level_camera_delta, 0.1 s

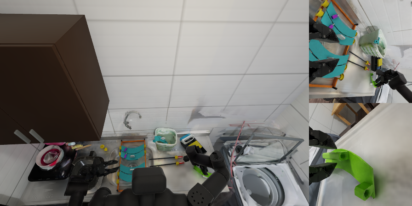R 489 1288 414, 52 72 -47, 33 34 88, 34. L -260 1135 414, 78 47 42, 48 0 -88, 40. Camera 1352, 2 72 70, 100 -3 0

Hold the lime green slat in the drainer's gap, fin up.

R503502498499500500466 L500500500500500500500
